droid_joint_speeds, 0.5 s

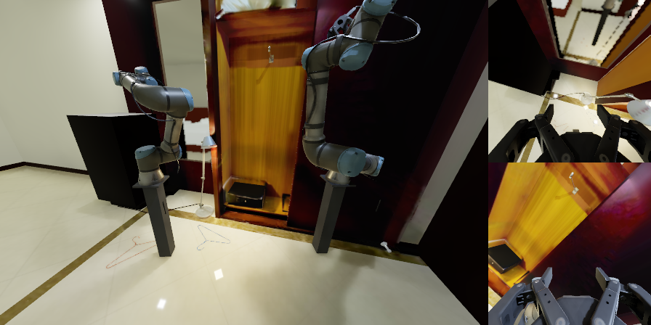R joints -145 -15 -64 -123 130 -61, -117 -408 1347, 94 -21 -25, 3 -71 70, 88. L joints -46 -55 -109 -85 71 41, 381 702 1088, 49 0 -87, -1 -100 -1, 88. Camera -949 52 1154, 94 -3 -35, -3 -100 1

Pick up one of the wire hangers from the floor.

[-0.17, 0.01, 0.78, -0.58, -0.02, -0.39, 0.00, 0.00, 0.00, 0.00, 0.00, 0.00, 0.00, 0.00]
